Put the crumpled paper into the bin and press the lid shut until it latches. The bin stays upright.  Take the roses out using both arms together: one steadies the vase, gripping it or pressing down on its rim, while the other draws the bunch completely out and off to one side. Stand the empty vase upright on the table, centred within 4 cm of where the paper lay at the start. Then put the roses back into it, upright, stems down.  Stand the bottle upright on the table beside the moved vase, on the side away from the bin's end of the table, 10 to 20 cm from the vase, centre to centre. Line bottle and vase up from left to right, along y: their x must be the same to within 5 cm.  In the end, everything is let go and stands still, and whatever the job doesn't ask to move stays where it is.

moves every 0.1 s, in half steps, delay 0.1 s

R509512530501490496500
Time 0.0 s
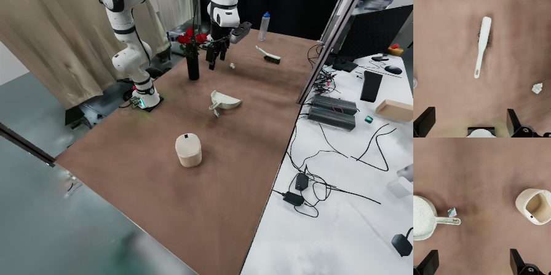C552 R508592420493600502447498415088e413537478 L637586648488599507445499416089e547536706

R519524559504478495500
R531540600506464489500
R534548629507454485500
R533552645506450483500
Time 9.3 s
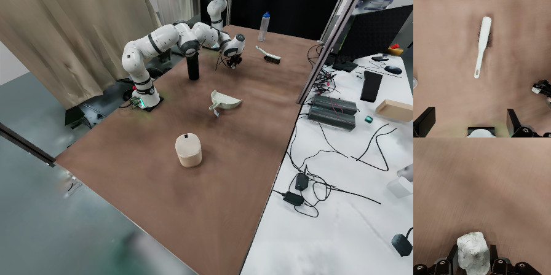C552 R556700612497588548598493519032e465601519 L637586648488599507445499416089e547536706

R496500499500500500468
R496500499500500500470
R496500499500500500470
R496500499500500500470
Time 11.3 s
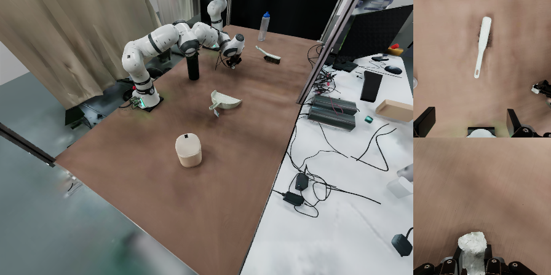C552 R556700612498588548598492519030e464600519 L637586648488599507445499416089e547536706

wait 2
R498470480496500501490
R495442463494500500490
R490404440487500500490
R483376421485500500490
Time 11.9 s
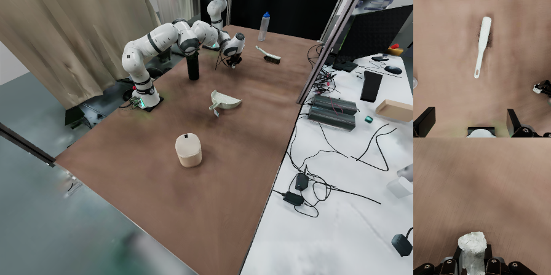C552 R557695609499588547598492519030e464594516 L637586648488599507445499416089e547536706

R473362407481498500490
R466360398479498501490
R456370389477498501490
R453378386477498501490
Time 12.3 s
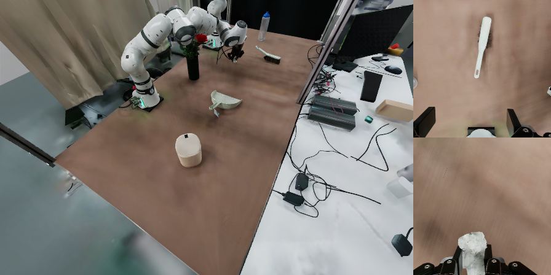C552 R556675595500591541598492519030e459577510 L637586648488599507445499416089e547536706

R446390380477498499490
R442398374477498499490
R437412368477496499490 L481514488491506501500
R432420365477496499490 L460526474482514503500
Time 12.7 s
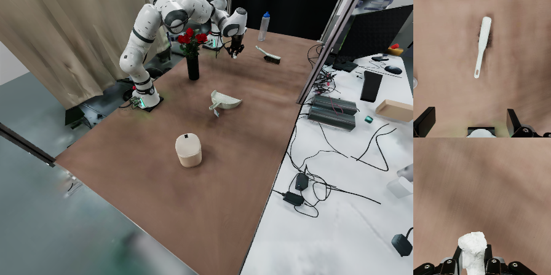C552 R551659577500595531598494518030e449561503 L637586648488599507445499416089e546535707

R429434362478494497490 L431546459472524503500
R427442361478492497490 L408556452463530505500
R423456360480490496490 L391562452459534504500
R423464362480490496490 L383564454456534505500
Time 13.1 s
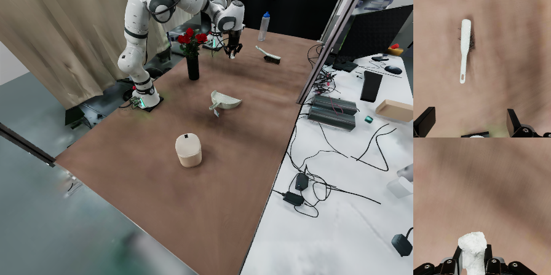C552 R543651555501598521598495517030e437548497 L628593640484599493435485425089e540534710

R420472363482490496490 L380566455455534502500
R422474365482490496490 L380568455455534502500
R425476369485490495490 L382568456453534502500
R428474372485492495490 L384568454453534502500
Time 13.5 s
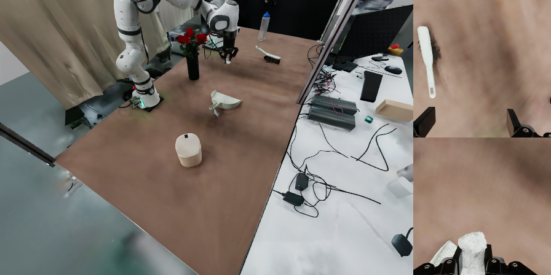C552 R532649531501599511598497518030e423540495 L612602631478594476424467443089e530532716

R431474375487492494490 L388568455453532502500
R434474378487490494490 L390566456453532502500
R438474379488490492490 L391564454455532504500
R442474380488490492490 L393562453455532504500
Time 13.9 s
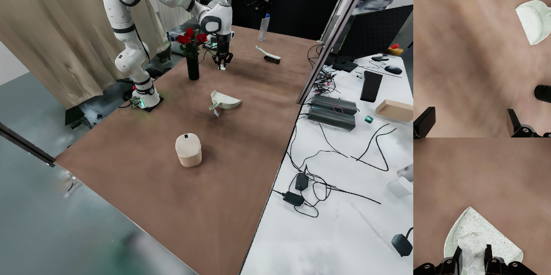C552 R521648508501600502598499518030e410535495 L597613622468586460418454466089e524531720

R444474381486490491490 L394562451453532502500
R446474380486488491490 L396560452453532502500
R448476376483488493490 L396560452453532502500
R451476373482488492490 L398560452455532502500
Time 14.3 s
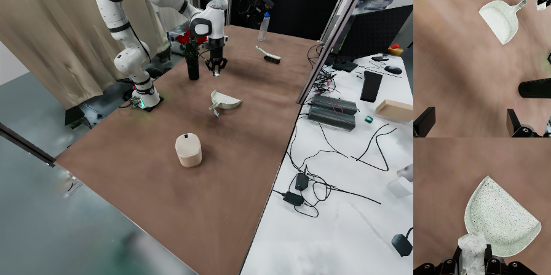C552 R510646487502600496598499518030e399532496 L581622614457574448416446492089e523531721

R453476371482488492490 L401560449455530502500
R456474370482486492490 L404562446455530504500
R456474368481486494490 L407564445456532505500
R456474368481486494490 L408568445456532505500
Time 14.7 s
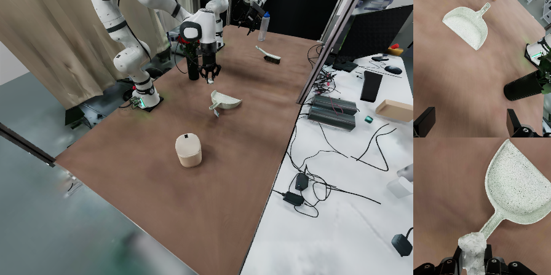C552 R499645465504599488598499518030e390532498 L565631606446560441419445519089e526531718

R459474367481488494490 L407566445456532505500
R460474365481488494490 L404564446456532505500
R462474364481488494490 L400562447456534507500
R463474362478486495490 L397560448456534507500
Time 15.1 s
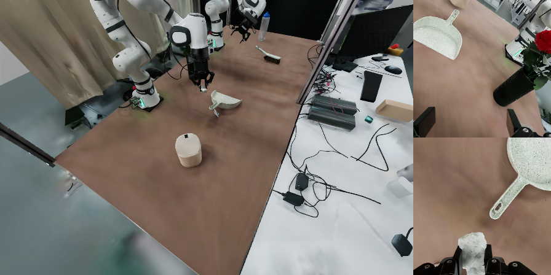C552 R489644443505598480598499518030e384532499 L550641599434546440425450543089e533533709

R463474360478486495490 L395558449456534507500
R463474360478488495490 L398556446456534507500
R466480357480488498490 L398554444455534509500
R470486354480488498490 L396552443455534509500
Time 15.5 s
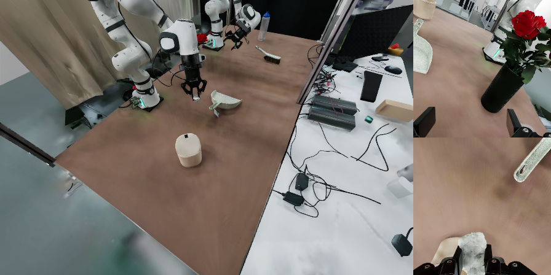C552 R479643422507596472598498519030e382532498 L533649594423531445436459566089e541537696

R478498359480488498490 L396554443455534509500
R487512364482488498490 L394554445455534509500
R497524373483488501490 L391554446455534511500
R505532380483488501490 L391554448455534511500
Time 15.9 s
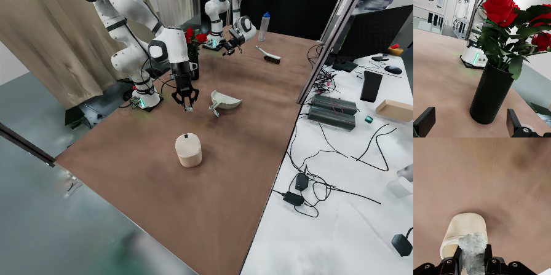C552 R471644403509593464598498519029e384532495 L517657589413518455451474583089e547545681

R511538382485488501490 L391554448455532511500
R517542382485490501490 L390554450455532511500
R522542387485492501490 L405548455459528510500
R529542392485494500490 L420542462466526508500
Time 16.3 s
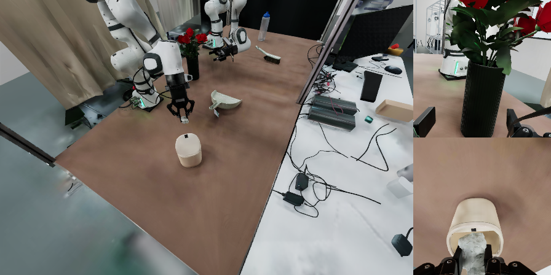C552 R466651390510590458598499522029e390532488 L500664584406505467466491594089e551556668

R535530419489494501490 L452528472477518505500
R540516441494494500490 L478514482486512504500
R543502459494494500490 L497502491491506503500
R542492467494494500490 L502496494495504503500
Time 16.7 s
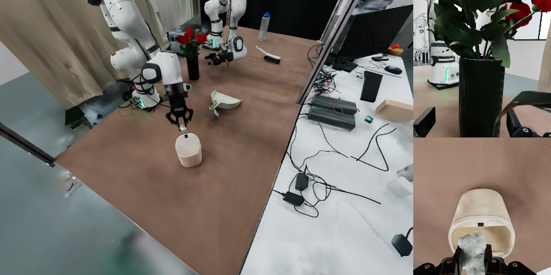C552 R466656383510590457598500522029e395533481 L493669581404501472472498596089e553564661

R539490471494494500490 L503494499
R538490472496494501490 L502494501
R538490472496494501490 L502494501
R538490472496494501490 L502496501
R538492474496494501490 L502496501
R536492474496494501490 L502496501
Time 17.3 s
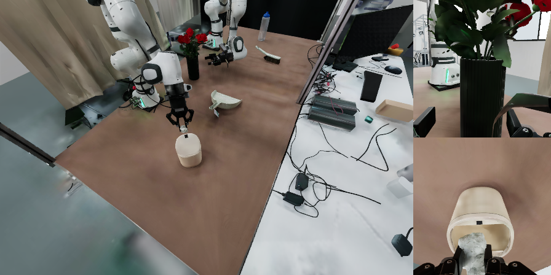C552 R466655382510589456598500522029e395533481 L493668580404501472472499596089e553564661

R535494478496494501490 L502496501
R531494481496494501490 L502496501
R531494483496494501490 L502496501
R531492483496494501490
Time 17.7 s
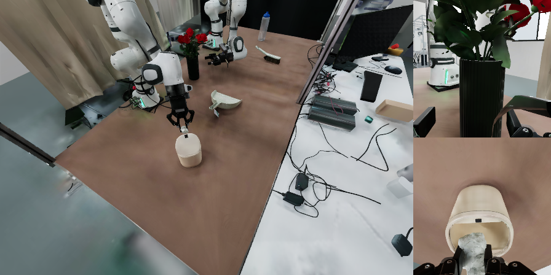C552 R467655382510589456598500522029e396533480 L493668580404500473473499596089e553564661

R531492483496494499490
R531492483496494499490
R531492483496496501490
R529492482
